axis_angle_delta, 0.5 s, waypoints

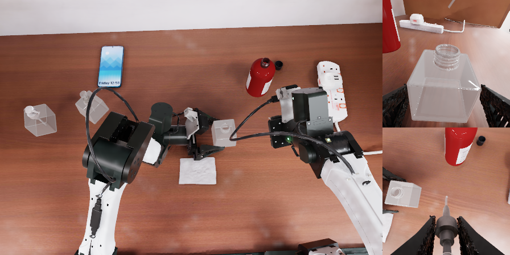R 329 -195 165, 58 10 -81, 19 -98 1, 23. L 354 -55 31, 4 -98 -17, -99 -5 9, 81. Camera 12 24 899, 39 0 -92, -3 -100 -1

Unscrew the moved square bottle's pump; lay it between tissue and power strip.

right position: 0.5 -6.2 -2.5; rotation: 0.14 -0.98 -0.16 14.5; gripper: 1.2
left position: 0.2 5.7 7.9; rotation: -0.16 -0.54 0.83 7.0; gripper: 8.1
